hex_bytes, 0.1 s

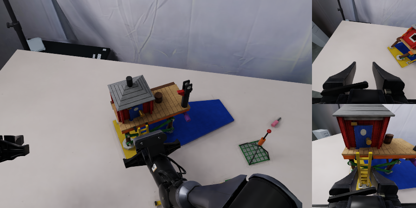R -34 635 358, -35 38 86, 93 0 38, 29. L -361 519 288, 0 70 71, 100 0 0, 45. Camera 734, 0 79 61, 100 0 0

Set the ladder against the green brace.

81580F8217FC7C67FDFFF8008008008008008008A2
